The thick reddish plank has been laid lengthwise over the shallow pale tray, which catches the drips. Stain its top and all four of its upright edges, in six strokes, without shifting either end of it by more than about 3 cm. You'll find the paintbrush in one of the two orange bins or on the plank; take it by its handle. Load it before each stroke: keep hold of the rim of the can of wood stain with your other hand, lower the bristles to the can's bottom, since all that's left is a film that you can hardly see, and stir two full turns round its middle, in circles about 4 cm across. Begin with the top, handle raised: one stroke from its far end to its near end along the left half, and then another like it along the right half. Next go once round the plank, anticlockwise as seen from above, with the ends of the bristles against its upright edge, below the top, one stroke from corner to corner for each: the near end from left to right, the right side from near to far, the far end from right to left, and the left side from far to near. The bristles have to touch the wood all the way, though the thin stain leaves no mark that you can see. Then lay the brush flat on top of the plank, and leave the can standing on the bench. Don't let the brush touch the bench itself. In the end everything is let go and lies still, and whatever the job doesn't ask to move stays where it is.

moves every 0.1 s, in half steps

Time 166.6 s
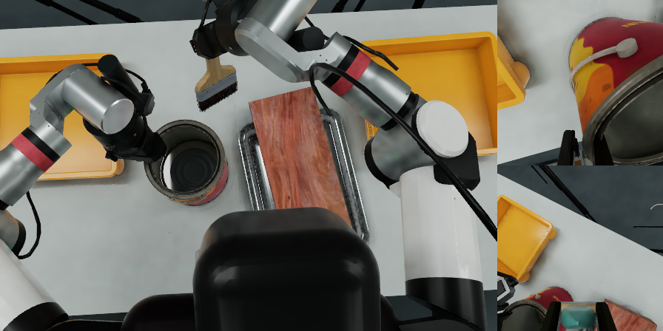C581 R481700342449577538577521561033e559654284 L447741295521598498597479489010e403666255

R483374447510448527490e562476502
R492378445514450525490e558476500
R500392446517456521490e552480497
R505420456515468517490e540486497
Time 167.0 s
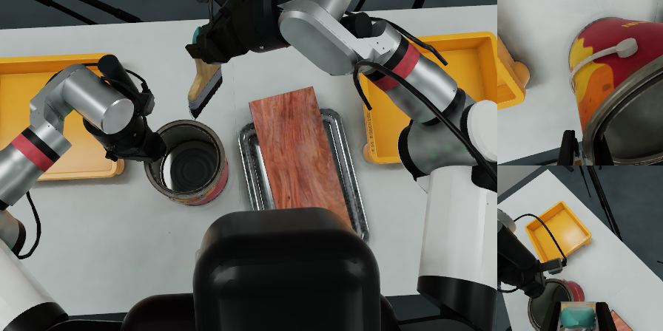C581 R480677331427564523548524585033e570650284 L447741295521598498597479489010e403666255

R502452472509482511490e524492498
R501482490502494504490e508496499
R500494496
hold
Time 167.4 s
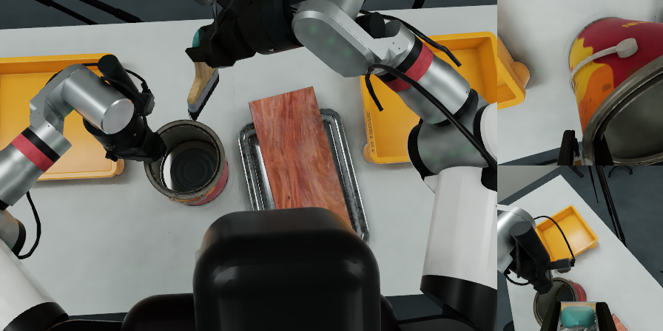C581 R480673328424561521542523587033e572649283 L447741295521598498597479489010e403666255

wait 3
R495504492502494500490e498504500
R482520467508478501490e498518498
R468542434512460503490e500538494
R460556407516450507490e503552490
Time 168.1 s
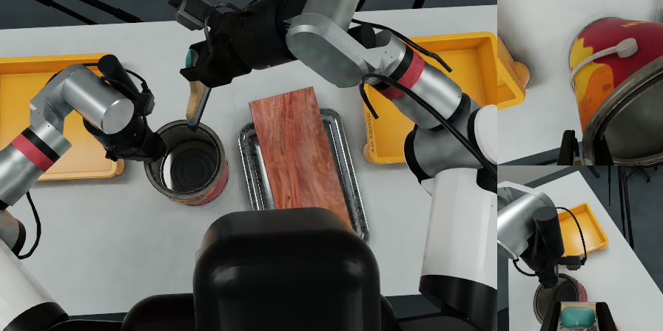C581 R475678319419559509523517596033e572654283 L447741295521598498597479489010e403666255

R459558391517444511490e503560486
R463552385517442515490e503560484
R469540392515448517490e501556482
R478528410513462515490e503546484
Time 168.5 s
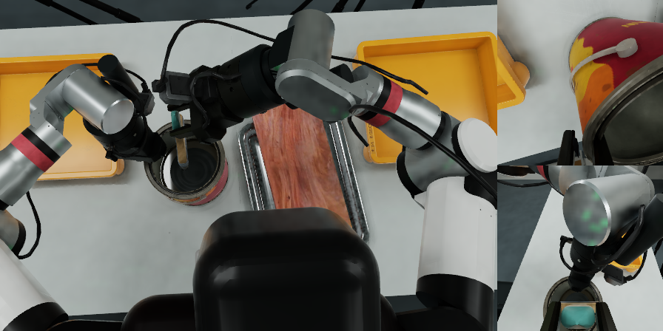C581 R469687297415550484484504599033e573664280 L447741295521598498597479489010e403666255

R488514443507478511490e503528488
R495506478502490504490e500512494
R498502496
hold
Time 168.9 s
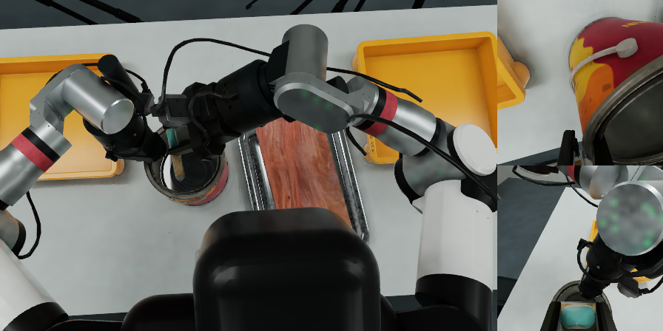C581 R468688292415548479476501597033e573667279 L447741295521598498597479489010e403666255

hold
hold
R500512500
R500524500
R500534500
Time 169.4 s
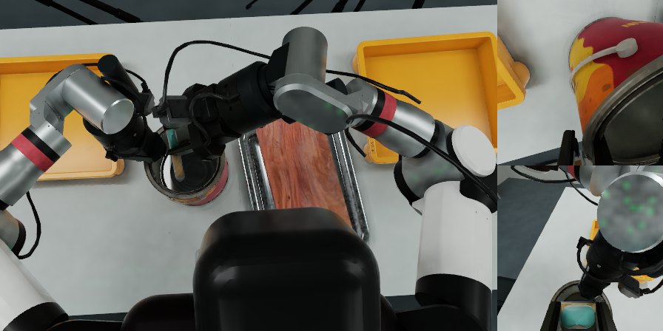C581 R467691292415548479476501597033e573669278 L447741295521598498597479489010e403666255

R500534500
R500534500
R500534500
R500534498
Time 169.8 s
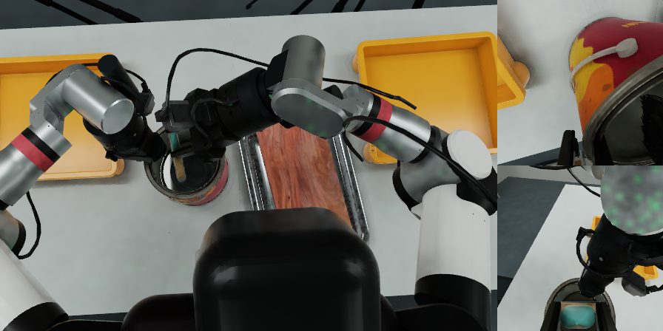C581 R467697292415548479476501597033e573672277 L447741295521598498597479489010e403666255

R500522500
R502522500
R500528500
R500534498
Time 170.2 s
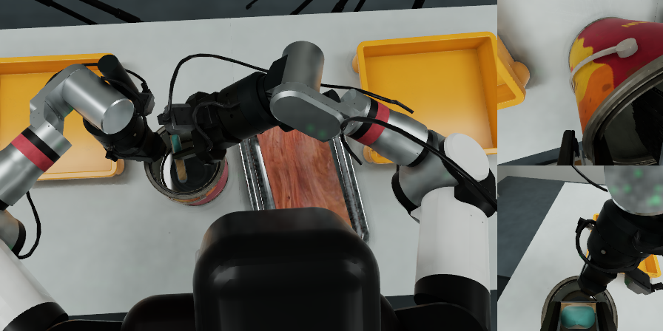C581 R467701292415548479476501597033e573674276 L447741295521598498597479489010e403666255

R500534498
R502534500
R502534500
R500532500
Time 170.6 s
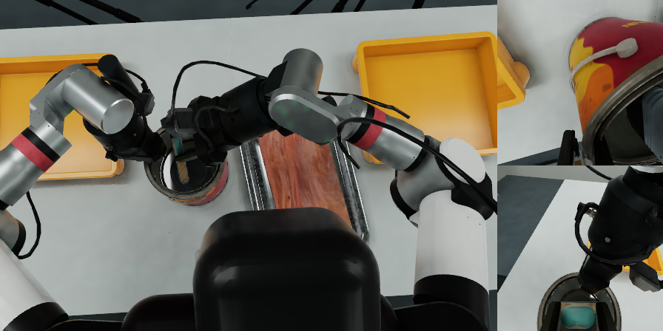C581 R467707293415548479476501597033e573676274 L447741295521598498597479489010e403666255

R500522498
R500522498
R500528500
R502534498
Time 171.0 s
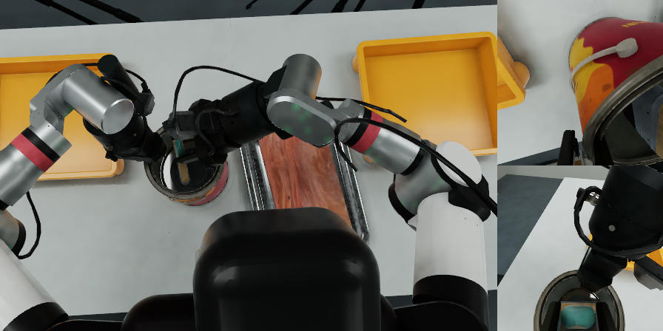C581 R467712293415548479476501597033e573678273 L447741295521598498597479489010e403666255

R502534498
R500534498
R500534498
R500532498
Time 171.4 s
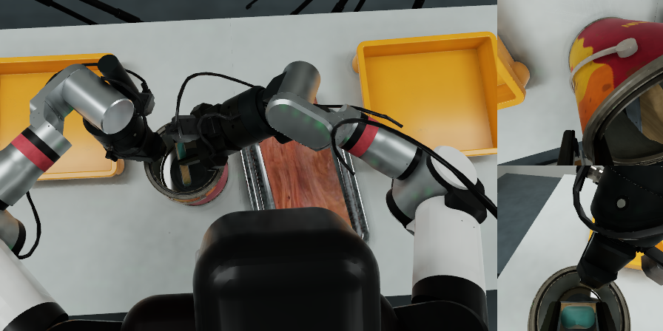C581 R467718292415548479476501597033e572681272 L447741295521598498597479489010e403666255

R502522498
R500522498
R500528500
R502534498
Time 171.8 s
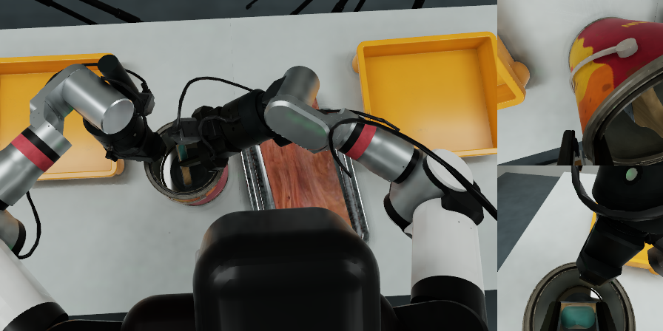C581 R467722293415548479476501597033e572683270 L447741295521598498597479489010e403666255

R502534498
R500534498
R500534498
R500534498
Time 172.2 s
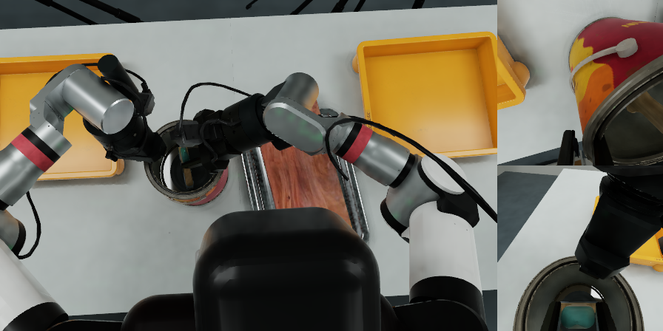C581 R467729293415548479476501597033e571685269 L447741295521598498597479489010e403666255

R500522498
R510518501500500496490
R518520503502500494490
R526524504503500492490
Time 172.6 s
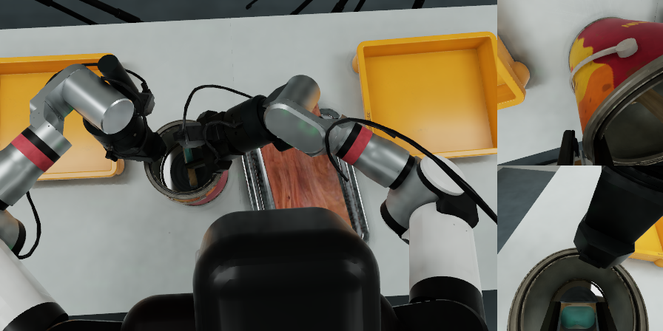C581 R469732293416550479477501597033e571685268 L447741295521598498597479489010e403666255

R526524504501500492490
R524524504501500492490
R518520503502500494490
R510516501
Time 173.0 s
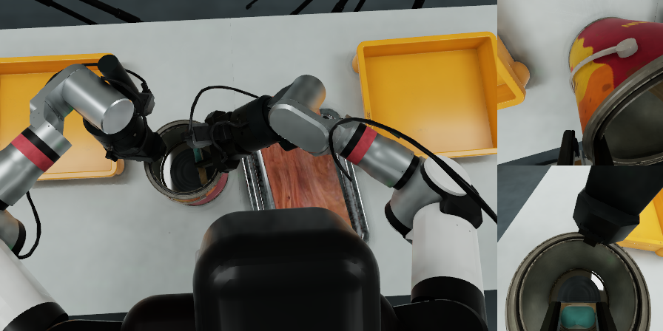C581 R473736294418553480477501597033e572685268 L447741295521598498597479489010e403666255

R502512498
R500510498
R502508498
R502498498
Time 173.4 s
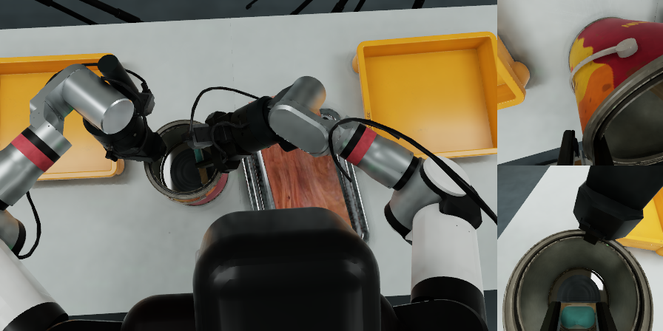C581 R473737294418554480477500597033e572685268 L447741295521598498597479489010e403666255

R502492498
R497492508
R491496521502500502490
R487498521501500508490
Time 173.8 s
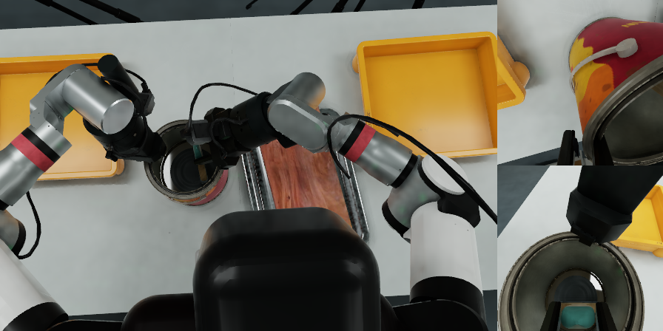C581 R472736296417553480476499597033e571685269 L447741295521598498597479489010e403666255

R485500515499500510490
R486502507497500510490
R486502499495500512490
R491504489495500512490
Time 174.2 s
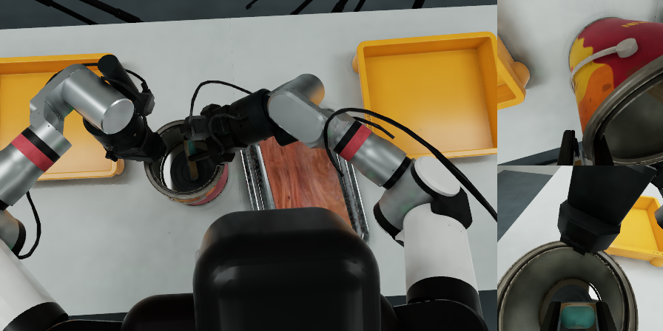C581 R469736297413546479476499597033e569687268 L447741295521598498597479489010e403666255

R493506484495502510490
R498504476496502506490
R500502470496500504490
R506502472
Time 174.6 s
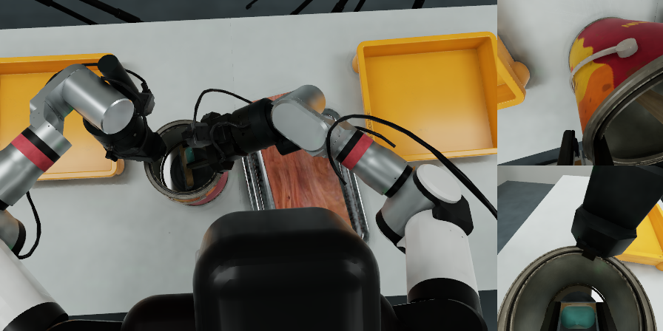C581 R469736293411541479477501597033e571689265 L447741295521598498597479489010e403666255

R510504473498500496490
R514500477499500492490
R515500481501498490490
R517500491503498488490
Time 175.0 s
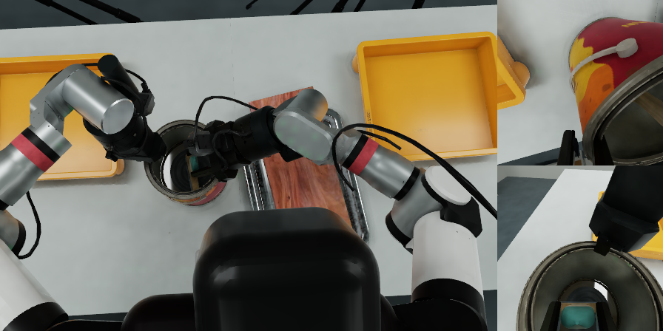C581 R472736289414546478477503597033e574689265 L447741295521598498597479489010e403666255

R514498497503498488490
R509498509505498490490
R507500514505498490490
R505502522505500492490
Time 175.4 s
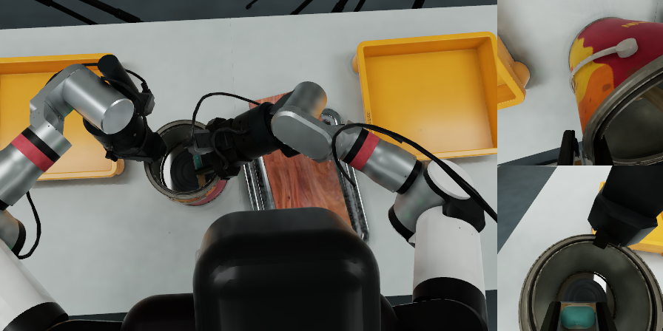C581 R473735291417552479477502597033e574686267 L447741295521598498597479489010e403666255

R502502528504500494490
R496502528504500498490
R490498525502500502490
R487498519499500508490
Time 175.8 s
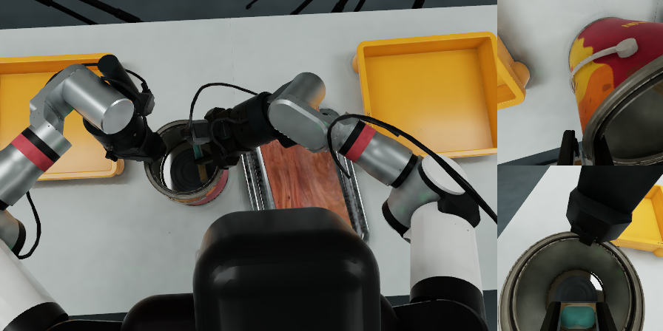C581 R472736296417553480476500597033e571685269 L447741295521598498597479489010e403666255

R485500517499500510490
R486502507497500510490
R486502499497500512490
R489504489495502512490
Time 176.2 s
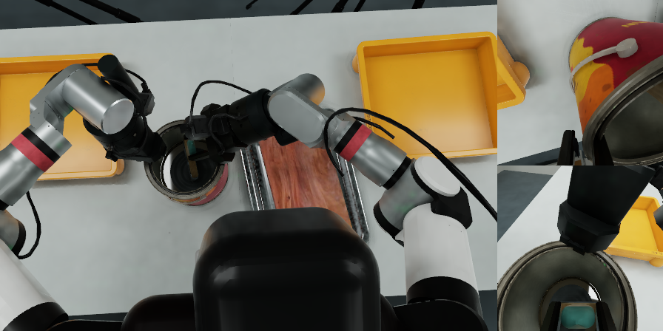C581 R469735298413545479476499597033e569687268 L447741295521598498597479489010e403666255

R493506482495502510490
R498504476496500506490
R500502472
R506500472
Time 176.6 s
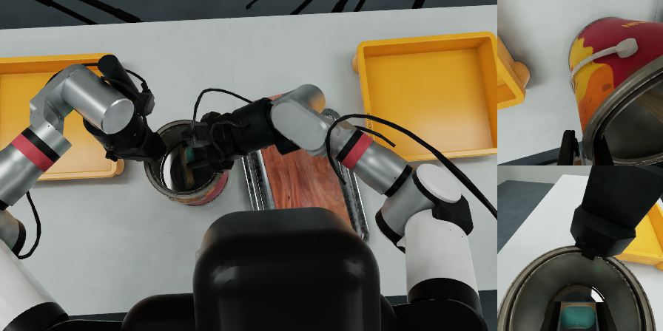C581 R469736293412542479477501597033e570689265 L447741295521598498597479489010e403666255

R510502471498500498490
R514502475498500494490
R515502481501498490490
R515500491503498488490
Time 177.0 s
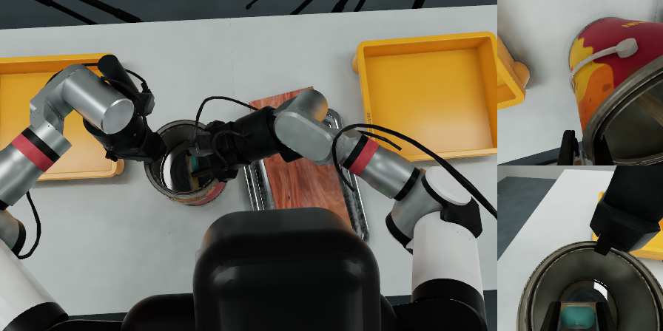C581 R472736289414546479477502597033e574689264 L447741295521598498597479489010e403666255

R514498499503498488490
R511498509505498488490
R509500515505500490490
R503500520504500494490
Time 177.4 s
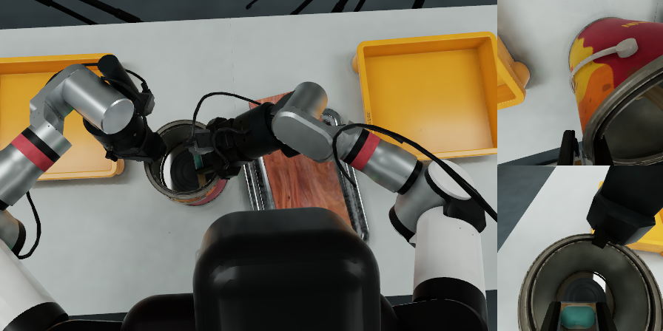C581 R473736291417552480477502597033e574686267 L447741295521598498597479489010e403666255

R500502526504500494490
R494502528502500498490
R490500525502498502490
R486492507500500504490
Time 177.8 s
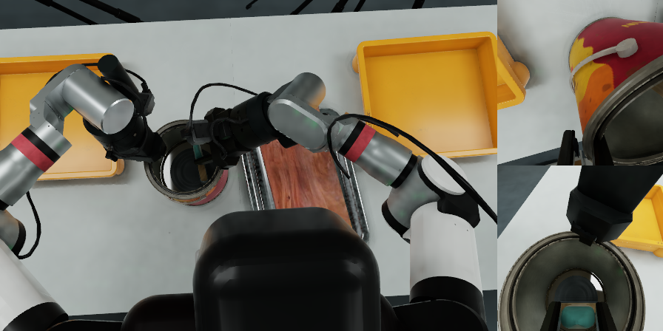C581 R472736296417553480477500597033e571685269 L447741295521598498597479489010e403666255

R482484493498500506490
R479480483498498506490
R481482483498500506490
R481482483498500506490
